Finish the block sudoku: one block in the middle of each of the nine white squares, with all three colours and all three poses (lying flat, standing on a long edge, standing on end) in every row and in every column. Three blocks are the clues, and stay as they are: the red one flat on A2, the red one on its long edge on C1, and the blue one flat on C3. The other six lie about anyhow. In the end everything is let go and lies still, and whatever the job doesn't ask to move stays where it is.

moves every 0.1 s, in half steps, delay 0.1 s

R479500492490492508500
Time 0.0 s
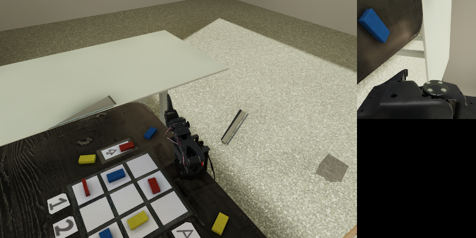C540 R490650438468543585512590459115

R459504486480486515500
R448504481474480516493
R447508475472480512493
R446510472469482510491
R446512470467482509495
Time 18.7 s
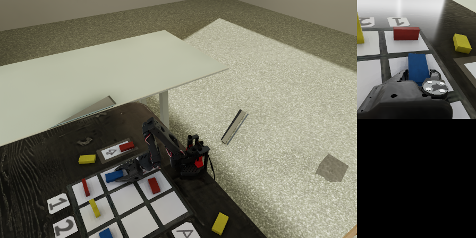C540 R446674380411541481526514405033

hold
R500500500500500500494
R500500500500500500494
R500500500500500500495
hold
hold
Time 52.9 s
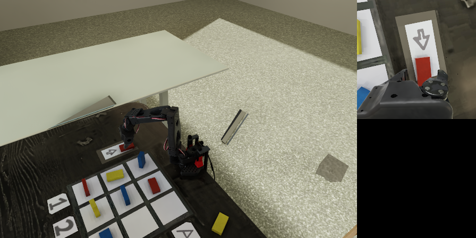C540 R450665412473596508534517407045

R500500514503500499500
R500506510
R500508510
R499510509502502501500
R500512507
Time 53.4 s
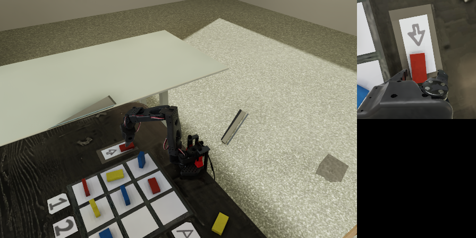C540 R450667415475596509534517408045

R501506506
R501500506
R498498506
R498498506
R497498505
R497498505
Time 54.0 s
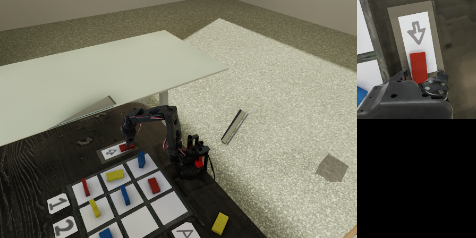C540 R451668415475597509534517407045

R498498503
hold
hold
hold
R499510502500504500500
R500518500
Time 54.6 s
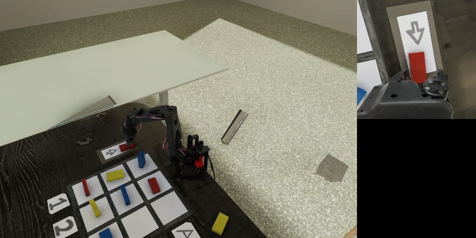C540 R450668416475596509533518407045

R503516499498504499500
R504516498
R503518499
R503518499
R501510498
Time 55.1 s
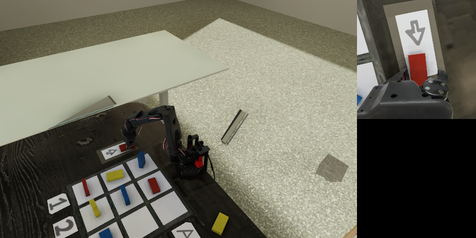C540 R450672416474596510533518407045

R499506502500504500492
R494506508501504503492
R493502507501504503494
R498502503500502500461
R499500502500502500462
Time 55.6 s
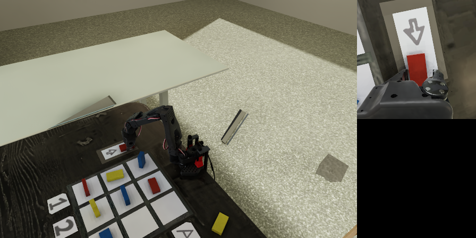C540 R450674416474596510532518407033

R500500500500502500472
R500500500500502500473
R500500500498502499473
hold
hold
hold
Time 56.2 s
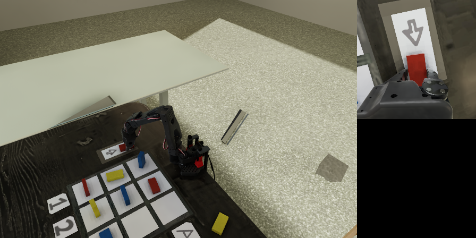C540 R449674417474596510531518407028

hold
R495476489502494504490
R492454477503488507490
R485460455505480513490
R480474437506470519490
R485484431505468521490
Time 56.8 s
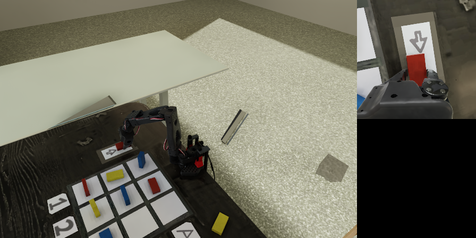C540 R447668411468594509538522410028

R486484432506468523490
R492486431504468522490
R492486431501468523490
R496488432500468524490
R502488431500468524490
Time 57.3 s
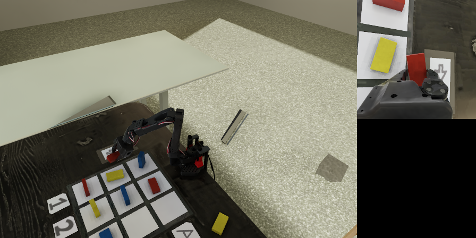C540 R444664394447585500556534424028

R506488431498468523490
R509488431497468522490
R514490431497468522490
R516490431494468523490
R522490433492468521490
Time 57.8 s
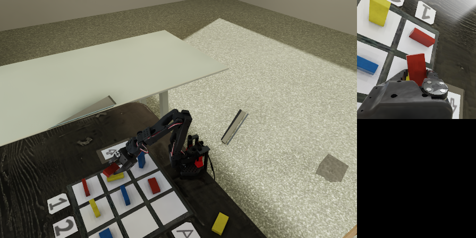C540 R446661376433572481566545440028

R526490435492468521490
R529492437491468520490
R532492437491468520490
R538494439489468519490
R543498442487466518490
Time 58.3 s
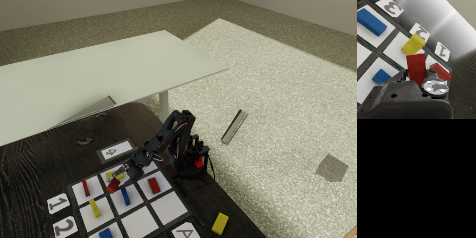C540 R452659361429557458571554454028

R546500444489468516490
R547498447487468515490
R550498449487468515490
R554500454486468512490
R557500459486468512490
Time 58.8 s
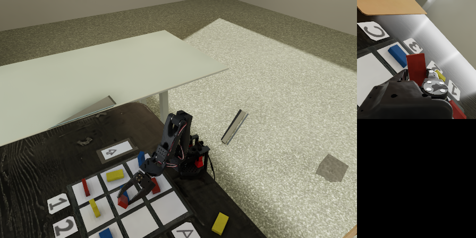C540 R462656346436536432571561466028

R558498465484468513490
R538502480491480506490
R515506496524482536490
R506500499546478571490
R506502499552476580490
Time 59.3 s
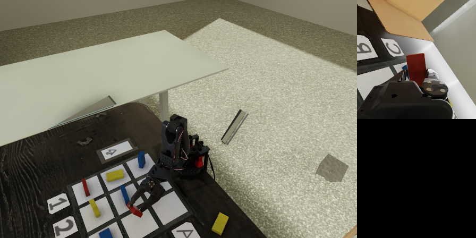C540 R472656338448524418559579485028

R504502501552476580490
R503502502552478580490
R502502501552478580490
R502502501553478578490
R502500501553478578490
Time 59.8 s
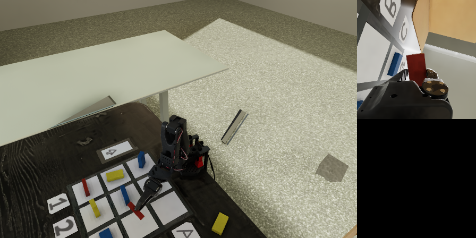C540 R473656338448524418485592536028

R501500503553478578490
R501500503553478578490
R501500503553478578490
R501500503554476576490
R494514498531488543490
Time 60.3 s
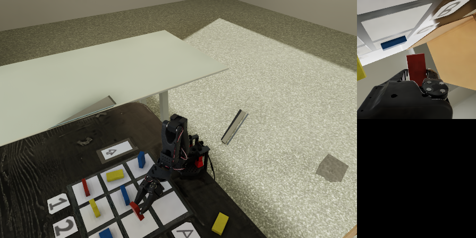C540 R474656338447524419424528558028

R487526494504500512490
R492534494
R497530498
R500526500
R500518500
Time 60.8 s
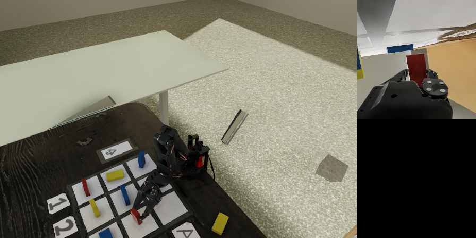C540 R472663337446524419420515558028

R500514500
R499512502
R501510503
R502510504
R501512503
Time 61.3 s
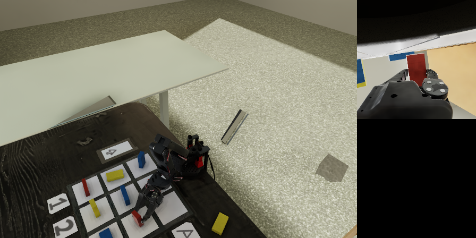C540 R473668338446524420420515558028

R500508500
hold
hold
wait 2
R501502503502500501515
R501500503502500501515
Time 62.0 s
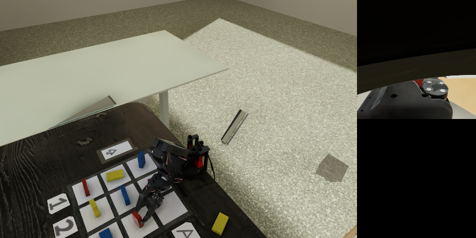C540 R473668338445523419420515558028

R502500501501500498513
hold
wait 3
R498500503501502498500
R494498508504504498500
R505484521509504494500
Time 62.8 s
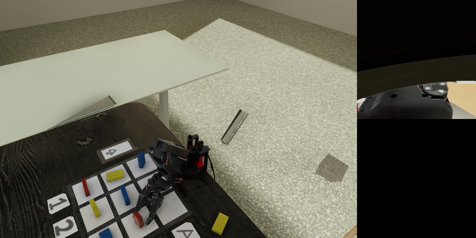C540 R473669338445524420420514559042

R519474533515502489500
R527478528522496486500
R530484521527492485500
R533486494516480501500
R538488473506468516500
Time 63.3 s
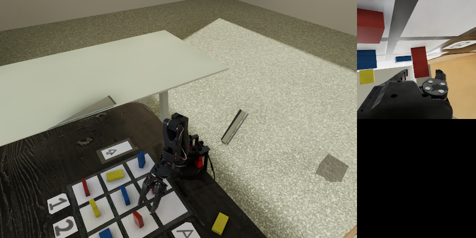C540 R477664344449542425421511560042

R541500470511466512506
R541502470516468509506
R539500471520468506507
R536496476520470506500
R536494479521472505500
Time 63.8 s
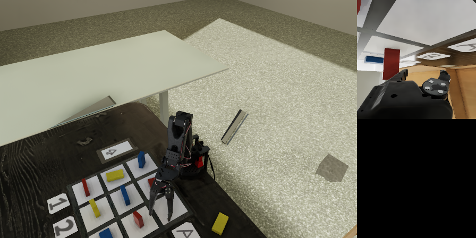C540 R487665338468552421406497535049

R538494480521470505500
R539496483523470506500
R538500487524472504500
R539498486521470505506
R541498487521468508506
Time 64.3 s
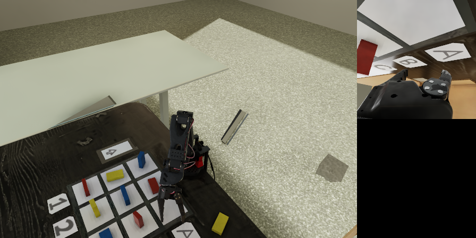C540 R497665334485568428401488509051

R540498489521468508506
R538500490523470506500
R539500493520472506500
R541500494520470506500
R539500496521470508505
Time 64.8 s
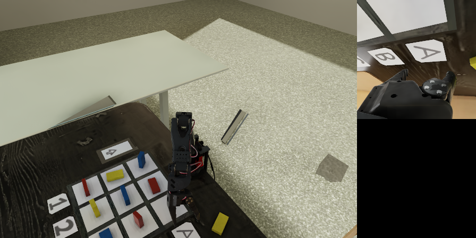C540 R506665332498580441404483480058

R539500496519470508505
R540502499521468508505
R542500500521468508500
R542498500519468508500
R540500501519468508500
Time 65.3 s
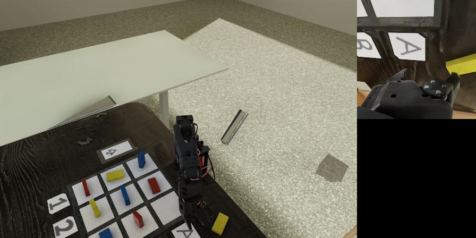C540 R515665331505590456413483454064

R541502504519468508505
R540500506519468508505
R541500507520468509505
R540500506519468508500
R524500504511482505500
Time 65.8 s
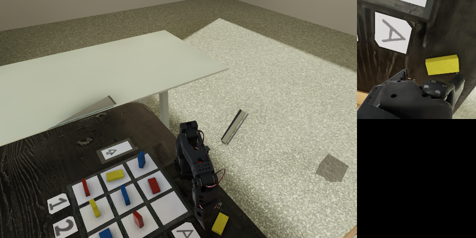C540 R526665333507597477433488427069

R521500505508484503500
R525502510511478505500
R526502508511480505500
R514502505508490503500
R508506503503494502500
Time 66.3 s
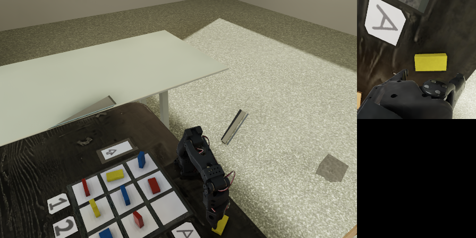C540 R531666334506599487445492417070

R505512503
R505514503
R507514505502494501500
R505518506503494502500
R505512503
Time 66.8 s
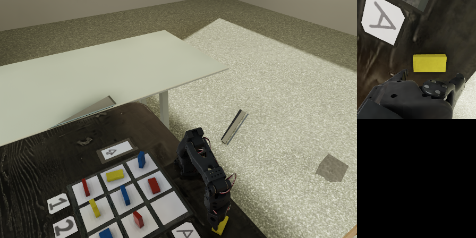C540 R532668334505599488447493416070

R504506505
R505504503
R503504502
R503502502
R503502502
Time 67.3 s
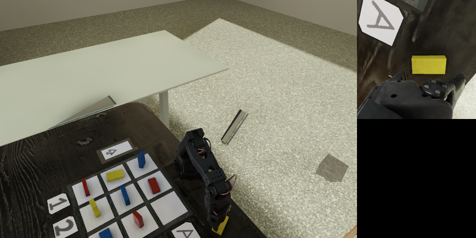C540 R532669335505599489448493415070

hold
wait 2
R500512500
R500520500
R499520502502498501500
R500514500
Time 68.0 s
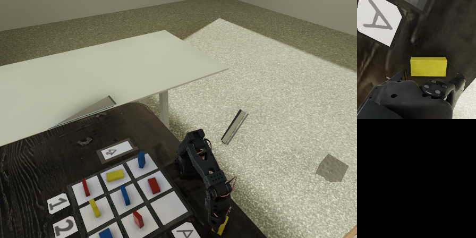C540 R532671335505599489448493415070

R500514500
R499514502
R501514503
R503508502498498499494
R505504503497496498494
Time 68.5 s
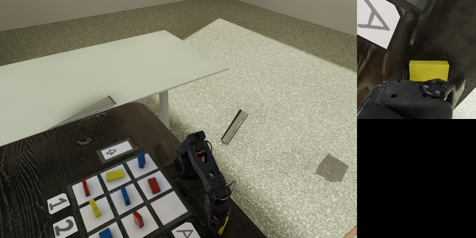C540 R533675335505599489449493414069

R503500502498498499460
R502500501500500500460
R500498500500500500460
R500498500500500500460
R500498500500500500460
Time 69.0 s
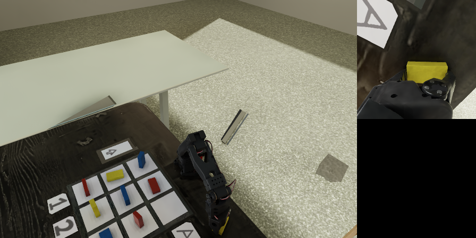C540 R533676335505599488450492414057

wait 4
R497482501501512498490
R494464498501524498490
R494474501502532497490
R495492504502536497490
R495498504502536497490
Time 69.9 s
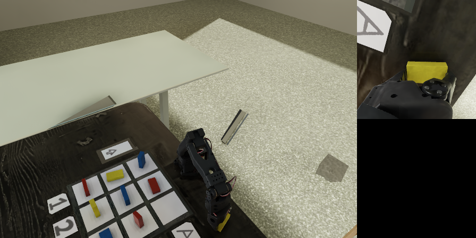C540 R533672336505599490437495422057

R497498501501538496490
R496500499501538496490
R493504503502536497490
R496516502501526498490
R497524501501516498490
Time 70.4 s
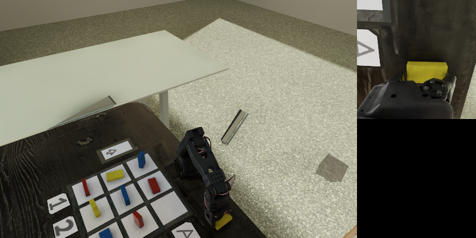C540 R532673337504600491416499445057

R496522502503510499490
R496512502502506501518
R497504501500504500518
R496502499500502500515
hold
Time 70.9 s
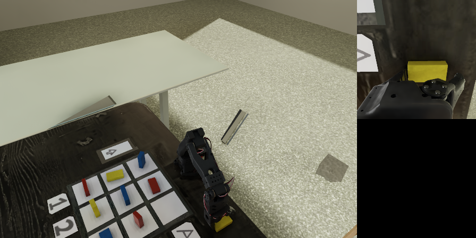C540 R532675338504599491414499450071

hold
hold
hold
R496494495498504499500
R494488491497506498500
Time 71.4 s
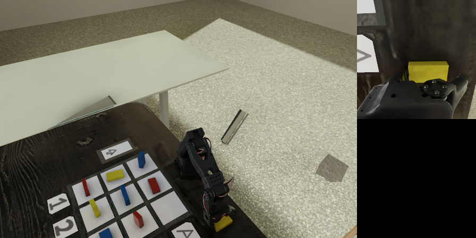C540 R532676337504599490413499450073

R496494492485502494500
R499500494471496489500
R499500502466496489500
R499496502466496489500
R500496500468496490500
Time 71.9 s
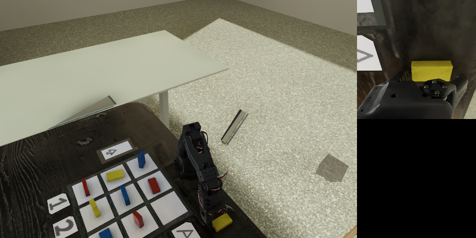C540 R531676336511596473413497452073

R500496500468496490500
R499496502466496489500
R500496500465496490500
R499500502470496491500
R498504503471496492500
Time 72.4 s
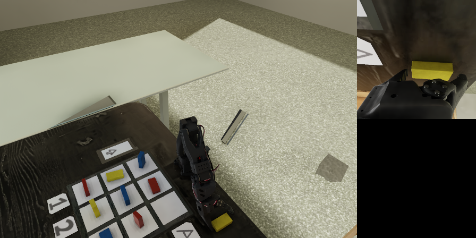C540 R532675336524579443413490451073

R499502502469496493500
R499502502470498491500
R497500505470498491500
R494498508470498494500
R495500507485498497500
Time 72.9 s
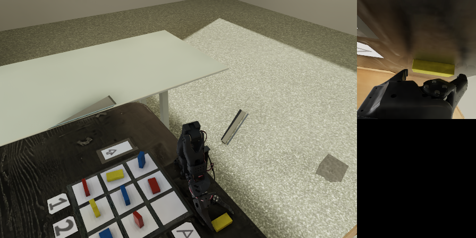C540 R532673335532555423413484453073

R498504503
hold
hold
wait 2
R506502502500498500491
R510504502499496497491
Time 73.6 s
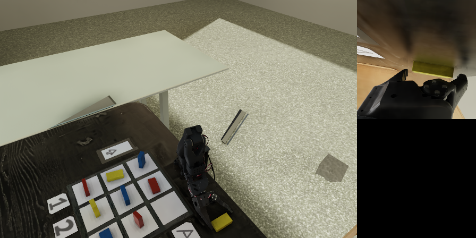C540 R531673336533550420413483453072

R515504503498494496494
R515504503501496496500
R512502501499496497460
R506500499499498497460
R504502501501498498460
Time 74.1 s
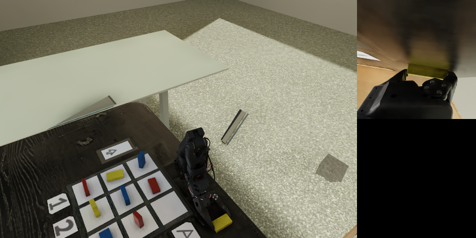C540 R533674336535549420414483452059

R504502501500498500460
R503502502502498501460
hold
hold
hold
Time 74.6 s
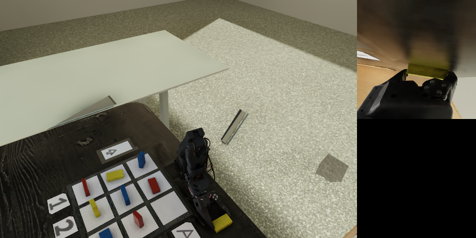C540 R533674336535549420414483452059

hold
hold
R491484499507504500490
R481466499512510504490
R469468496519516504490
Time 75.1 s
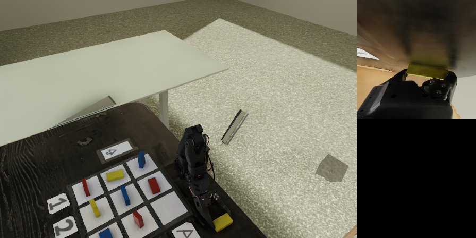C540 R533672337534553423414484451059

R460480491525522505490
R457486495527524504490
R458488498525524503490
R458492500527524504490
R458492500528524502490
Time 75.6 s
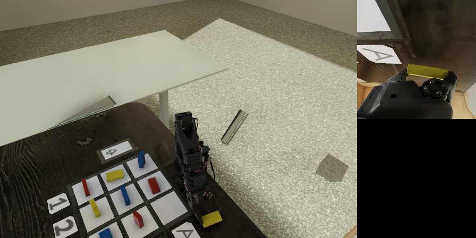C540 R523670338518575436408490463059

R462494503528524502490
R464496507530524502490
R463496508530524502490
R463496508529524501490
R462496513532524500490
